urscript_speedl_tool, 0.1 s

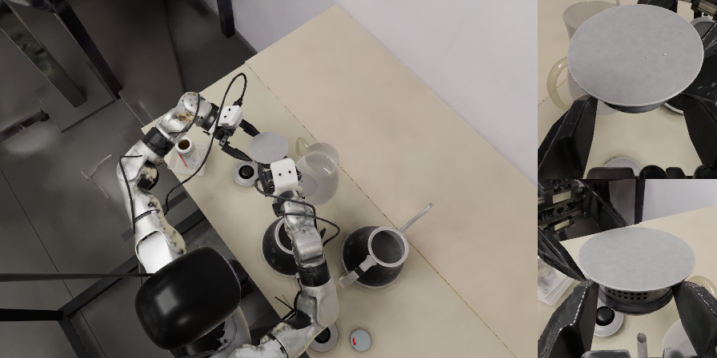R 8 767 329, -29 33 90, 95 1 30, 51. L -36 781 372, 82 42 -39, -41 -5 -91, 56. Camera 996, 0 94 35, 100 0 0

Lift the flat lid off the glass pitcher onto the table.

speedl(in_tool([-0.095, -0.128, 0.016, -0.04, -0.04, 0.05]), a=5) # right
rq_move(98) # right
speedl(in_tool([-0.138, 0.103, -0.039, -0.10, -0.08, -0.08]), a=5) # left
rq_move(84) # left
